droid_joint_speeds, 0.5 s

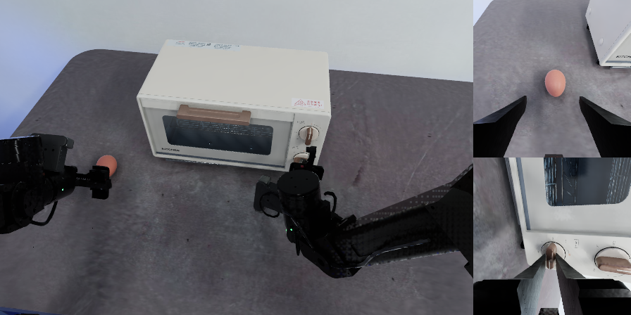R joints 44 110 43 47 44 -74, 398 -80 79, 96 -2 -29, 29 -5 96, 14. L joints 14 74 26 7 13 10, 332 352 68, 75 -1 -66, -2 -100 0, 76. Camera -39 1 611, 64 8 -77, 12 -99 0

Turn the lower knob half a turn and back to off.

[-0.01, -0.01, 0.00, -0.01, 0.00, 2.00, 0.92, 0.00, 0.00, 0.00, 0.00, 0.00, 0.00, 0.13]
